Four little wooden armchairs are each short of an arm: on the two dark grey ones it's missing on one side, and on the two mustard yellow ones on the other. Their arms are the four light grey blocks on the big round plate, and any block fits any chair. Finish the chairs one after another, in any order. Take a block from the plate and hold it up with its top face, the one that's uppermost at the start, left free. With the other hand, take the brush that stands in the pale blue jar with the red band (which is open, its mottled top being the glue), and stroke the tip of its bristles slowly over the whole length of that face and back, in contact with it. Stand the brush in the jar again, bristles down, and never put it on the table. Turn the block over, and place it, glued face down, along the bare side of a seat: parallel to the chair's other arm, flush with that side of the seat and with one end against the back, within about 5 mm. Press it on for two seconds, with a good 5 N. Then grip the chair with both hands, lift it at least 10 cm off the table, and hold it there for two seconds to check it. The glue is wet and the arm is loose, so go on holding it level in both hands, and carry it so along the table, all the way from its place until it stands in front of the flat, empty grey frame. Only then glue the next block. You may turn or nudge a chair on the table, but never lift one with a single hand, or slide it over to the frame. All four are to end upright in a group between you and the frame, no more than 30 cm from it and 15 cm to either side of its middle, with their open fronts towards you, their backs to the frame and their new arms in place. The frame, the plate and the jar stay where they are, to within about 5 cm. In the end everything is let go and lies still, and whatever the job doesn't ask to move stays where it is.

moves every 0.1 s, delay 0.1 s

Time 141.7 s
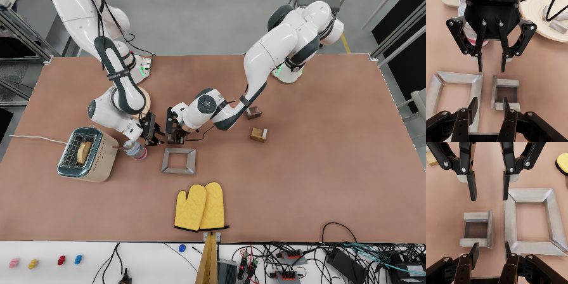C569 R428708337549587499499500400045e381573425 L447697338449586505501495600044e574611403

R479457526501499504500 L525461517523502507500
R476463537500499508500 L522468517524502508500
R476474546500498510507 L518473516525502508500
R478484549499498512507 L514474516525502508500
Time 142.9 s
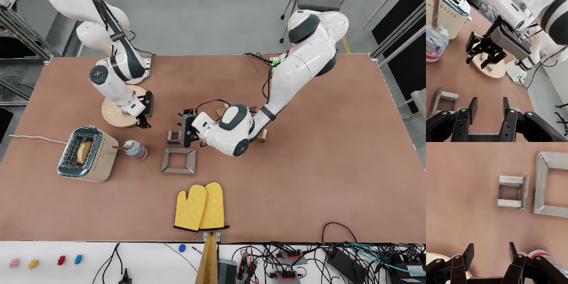C569 R411699359511599499507498400060e365563446 L457668348430542557517432571044e591615390

R475495544498498513506 L506474511527501509500
R473496544499498514500 L506474511528501509500
R472496544499498514506 L506474512528501508500
R472496544499498514500 L507474512528502508500
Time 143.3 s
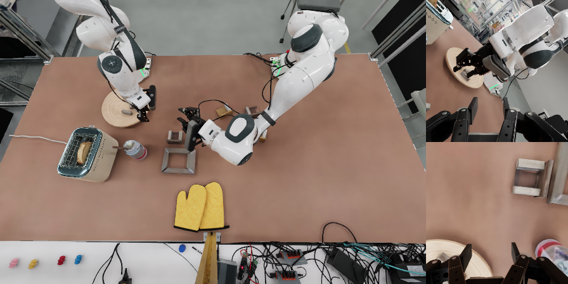C569 R406700369496600497510497401066e362562452 L459659350426517565527419552044e594621386

R471495543498498514506 L507474513528502508500
R470495543498498515500 L507474514529503508500
R470495542498498515506 L508475516529503508500
R469495541498498516500 L508475518529504508500
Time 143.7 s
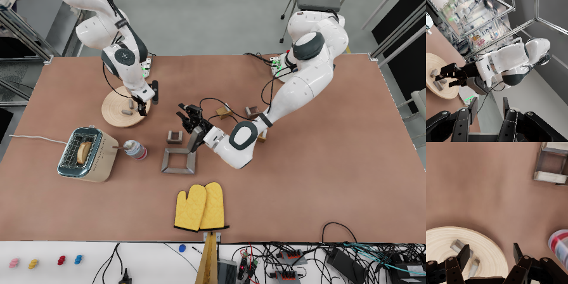C569 R400701379481598496514498401072e360561457 L460650350426491566538413530044e597627384

R469496540497498516506 L509475520529505507500
R468496539497498516500 L510474521528505507500
R467497539497498516506 L510474521528505507500
R467497538497498516500 L511474522528506508500
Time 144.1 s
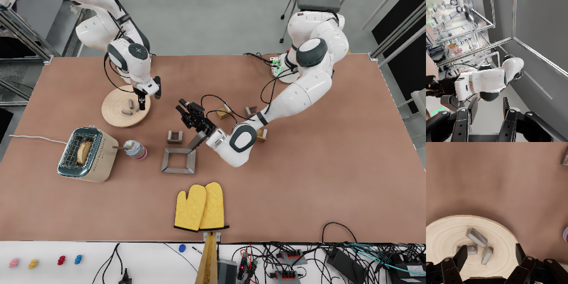C569 R394702389466594494517500401079e360561461 L461642352429465561549413507044e600631382

R465501535497497515505 L511475523528506508500
R466504532497497514500 L510477522526506507500
R470504526497498511500 L509482521521506505500
R474506518497499507500 L508484521518506504500
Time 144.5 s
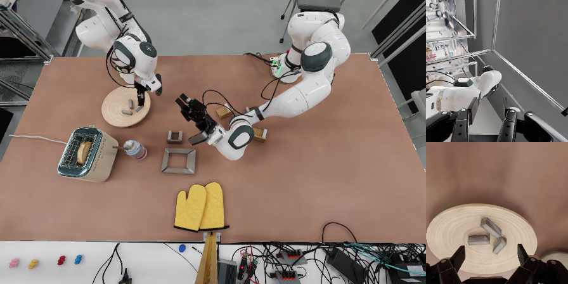C569 R388704397453588492520501402084e360561464 L463635353434444550558420486044e604634381

R477507511498499505500 L507486520516506503500
R479508507498500503500 L507487520514506503500
R482509506 L506489520513505502500
R485509505 L505493519510505501500
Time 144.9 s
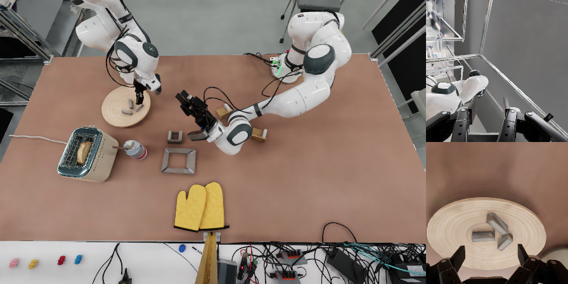C569 R383706400449585490521501402084e361561464 L465630354438434542562426474044e606636380

R486509504 L505494519509505501500
R486510503 L504494518508505501500
R486512503 L504494518508505501500
R486513503 L503493519508504502500
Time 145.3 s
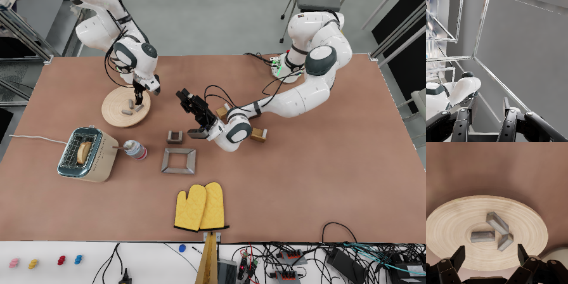C569 R382707400449585488521499402084e361561464 L465628355441429537564430468044e607637380

R487512504 L503495519507504501500
R489509505 L503497519505504500500
R490506505 L503499518503504499500
R491505504 L502500517502504499500
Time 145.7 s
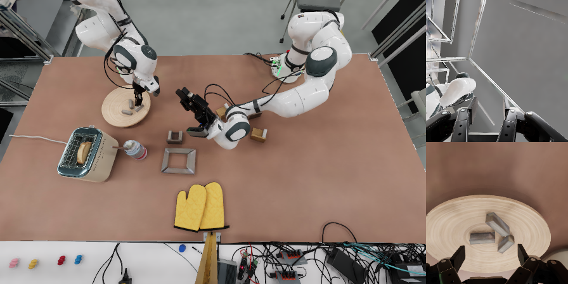C569 R380710400449585489521500402084e362561462 L466627355442426534565433465044e608637379

R491504504 L502500517502504499500
R491504504 L501500518502504499500
R492503504 L501500517502504499500
R495502503 L500501513501503498500
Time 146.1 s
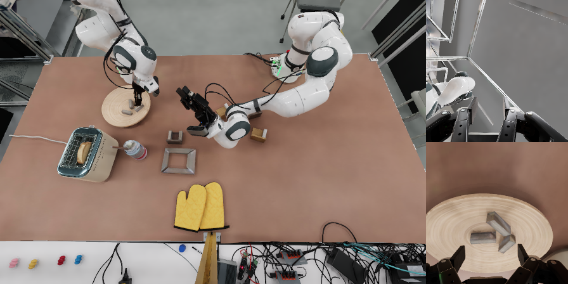C569 R379710400448585489520500402084e362561462 L466626357443425534565434463044e609637379

R498501502 L500501507
L499502503
L498501501
L498501500
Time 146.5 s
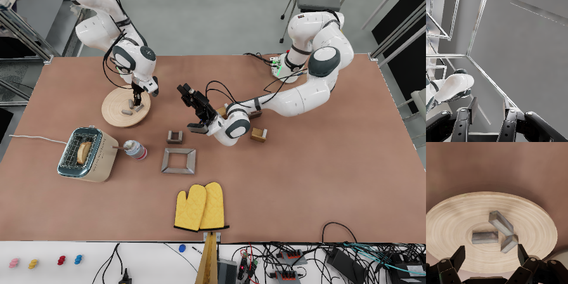C569 R378711401448585490520500402084e362561462 L467626359443425534564434461044e610637379

L498501501
L498500501
L498500501
L498500501
L499500501
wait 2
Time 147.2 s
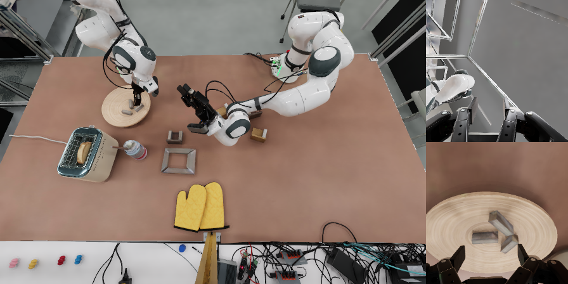C569 R378711401448585490520500402084e362561462 L467626359443425534564434461044e610637379

L499501501
L499502501
L499503501
L499503500
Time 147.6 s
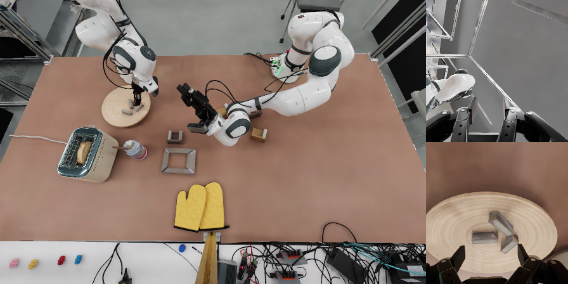C569 R378711401448585490520500402084e362561462 L466626360443426534563433461044e610636379

L499502500
hold
hold
hold
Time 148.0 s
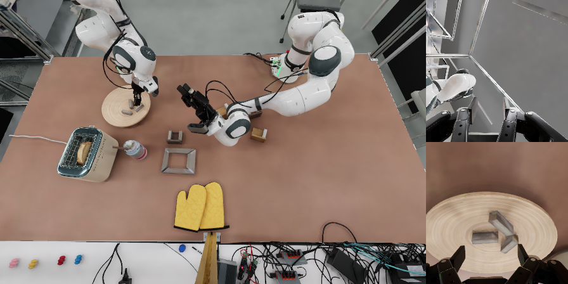C569 R378711401448585490520500402084e362561462 L466627360442426535563433461044e610636379

hold
R499499498499504499500
R498499498499508499500
R496499496498515497500
R494499495498520496500
R492499494498524495500
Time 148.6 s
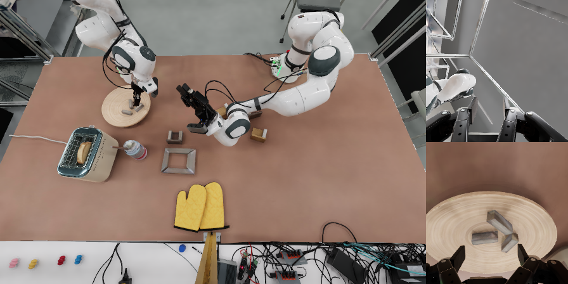C569 R378711400448585490513497401084e362561462 L466626360442426535563433461044e610636379

R493499495498527494500
R494500496498529494500
R494500497498529493500
R495500497498529493500
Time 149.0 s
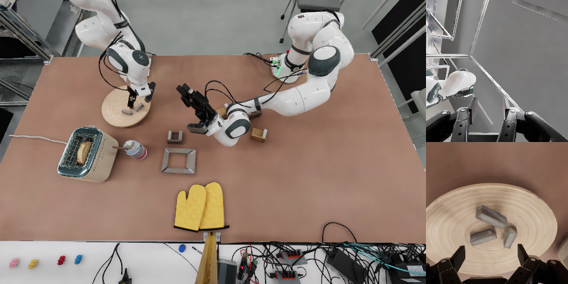C569 R375710398451587498489491401084e361561461 L466627360442426535563432461044e610636379

R495501498498529493500
R496501497498529493500
R496501497498529493500
R496500496498529492500
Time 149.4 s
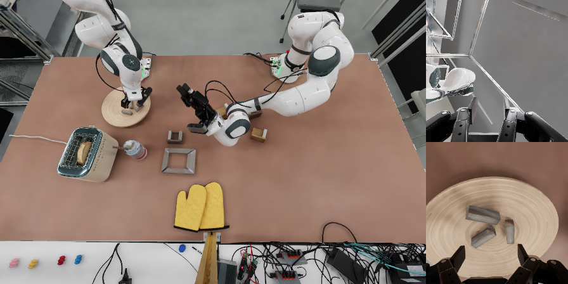C569 R372710396456590506463488408084e360561461 L466626360442426535563433461044e610636379

R497500495498529492500
R497500495497529492500
R497500495497529492500
R497499495497529492500
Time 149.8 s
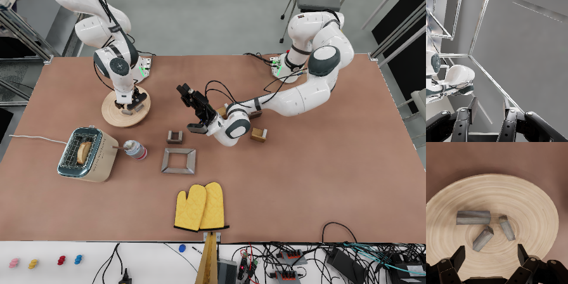C569 R370710395464592513440487421084e359561460 L466626360442426535563433461044e610636379

R496499495497529492500
R496498494497529492500
R497497494496529492500
R497497494496529492500
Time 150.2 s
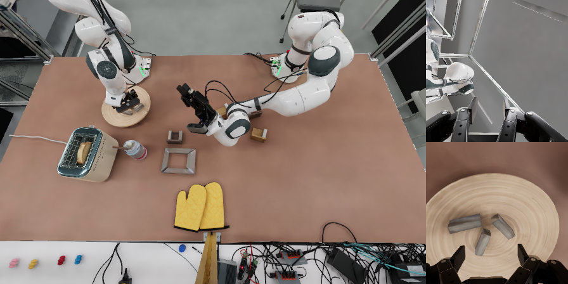C569 R368710393473595517420488441084e358561460 L466626360442426535563433461044e610636379

R497496494496529492500
R497495494496529492500
R497495494496529492500
R497494494495529492500
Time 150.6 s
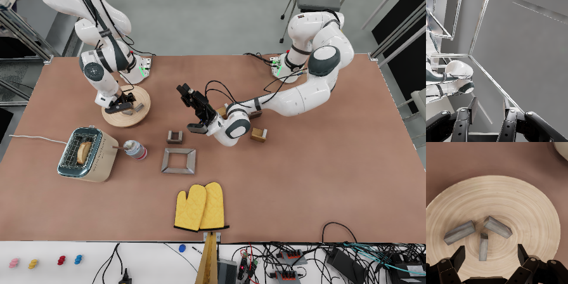C569 R366711391482597518407490465084e357561460 L466626360442426535563433461044e610636379

R497494494495529491500
R497494495495529491500
R497494496495529491500
R499495499496521493500
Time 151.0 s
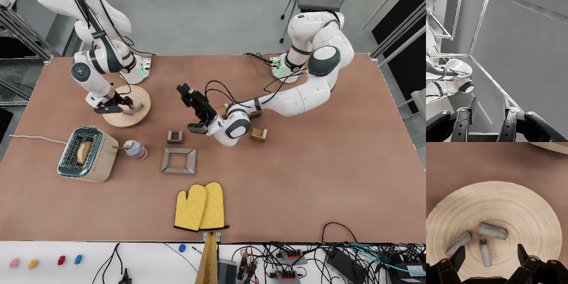C569 R363710388492598517401493491084e356561461 L466626360442426535563433461044e610636379

R500495500496520493500
R500495500495522493500
R500495500495522492500
R499495500495521492500
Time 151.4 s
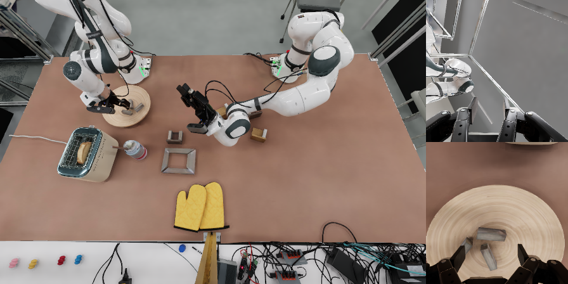C569 R362710387498599514401497511084e355561462 L466626360442426535563433461044e610636379

R501495501497515494500
R503495502498510495500
R505495502498506496500
R505496502498504496500
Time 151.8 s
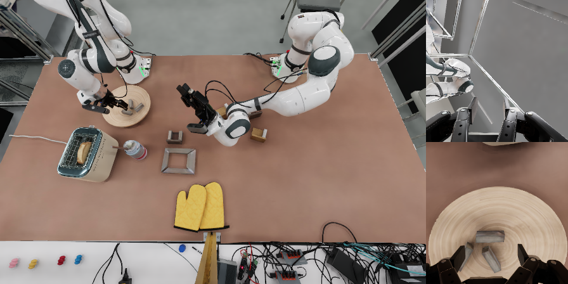C569 R361710386502599512403499522084e354561464 L466626360442426535563433461044e610636379

R505496503498504496500
R505496503499504496500
R504496503499503496500
R502496502499501497500
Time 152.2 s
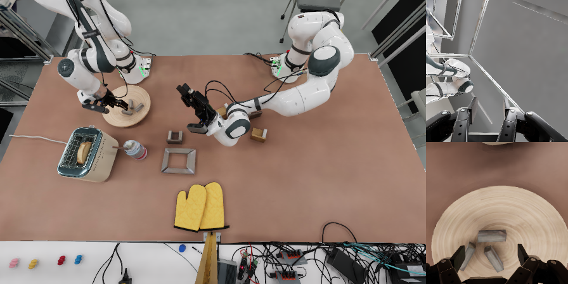C569 R362709387504599511403501525084e354561465 L466626360442426535563433461044e610636379

R500498501
R500499501
hold
hold
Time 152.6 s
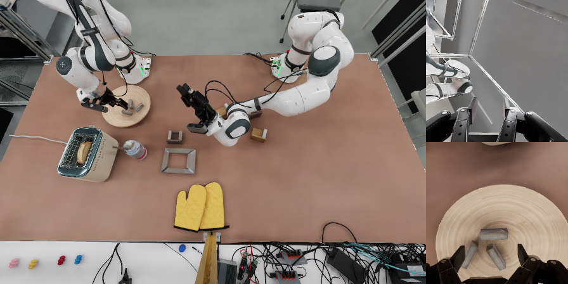C569 R362708387506599510404503527084e353562467 L466626360442426535563433461044e610636379

hold
hold
hold
hold
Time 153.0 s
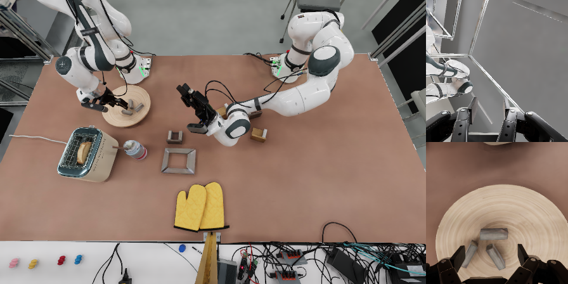C569 R362708387506599510403504526084e353562468 L466626360442426535563433461044e610636379

hold
Le493488502
Le486475506
Le478463510
L494498502e470455514
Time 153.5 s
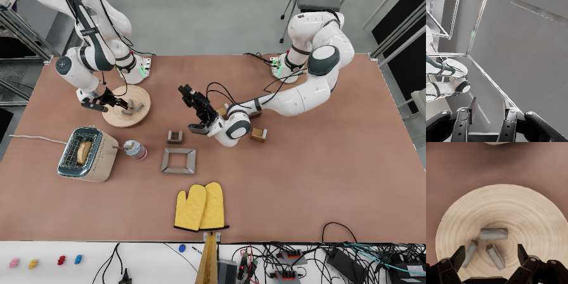C569 R362709387507599510403504526084e353562468 L468627359444424534564435459044e608634380

L491494504497499499500e465452518
L492492504496499499500e463455521
L496495502e464462522
Le465470522
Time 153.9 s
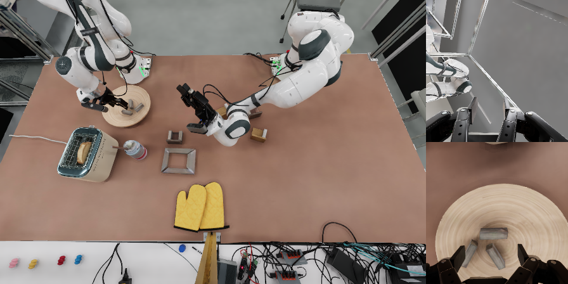C569 R362709387507599510403504526084e353562468 L466625360443426536563433461044e599622384

L504506497e466478522
L505509496503500501500e465484523
L505508498504500501500e464487524
L503504500503501500500e463487528
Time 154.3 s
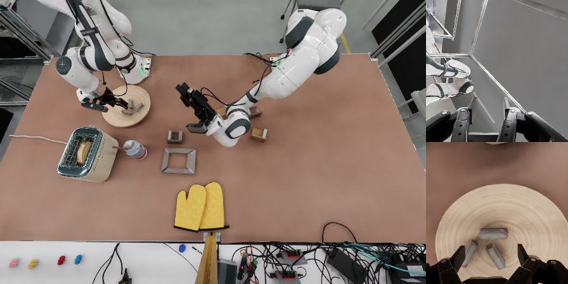C569 R362709387507599510403504526084e353562467 L466626359442427536563432463044e589614392

L502498501e462486531
L501493502
L501490502
L502491501
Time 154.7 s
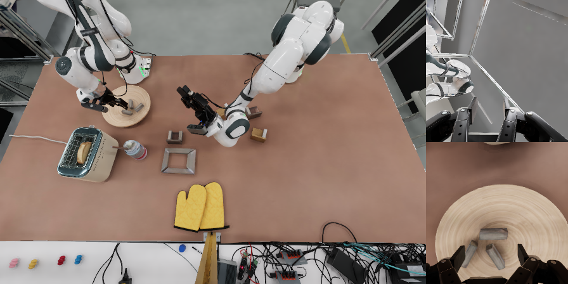C569 R362709387506599510403504526084e353562467 L465628360442426535563433461044e579612398

L504495498
L504499497
L501502499
L498503501
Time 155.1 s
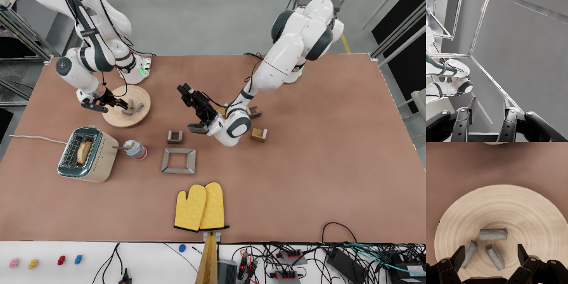C569 R362709387506599511403503526084e354561466 L467626359442426535563432461044e579610400

L497502503
L497501502
L498501501
hold
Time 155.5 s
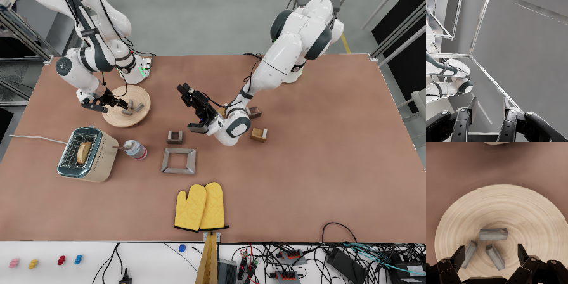C569 R362709387506599511403503526084e354561466 L466626360442426535563433461044e578609400

L500501498
L500501498
L500501498
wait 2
R500512500
R501523501500499500500
R501524501
